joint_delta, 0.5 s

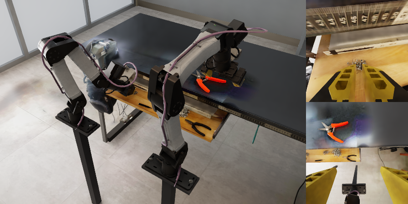R joints -13 77 96 -84 -6 -12, 272 -297 293, 43 0 -90, 0 -100 0, 94. L joints -21 78 14 24 -10 -8, 302 169 33, 78 -10 -62, -13 -99 0, 12. Camera -572 -565 872, 64 44 -63, 57 -82 0

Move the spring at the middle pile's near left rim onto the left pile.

L430459522442587575499
